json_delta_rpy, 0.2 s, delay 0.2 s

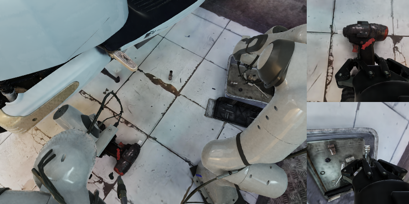R 467 -760 65, 21 -17 -96, 73 -63 27, 15. L 267 106 38, -35 -26 -90, -61 80 0, 56. Camera 52 -30 963, 38 -14 -92, -35 -94 0

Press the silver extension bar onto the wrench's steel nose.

{"right": {"position": {"x": 0.1, "y": 0.4, "z": -1.7}, "grip": 0.00}, "left": {"grip": 0.18}}
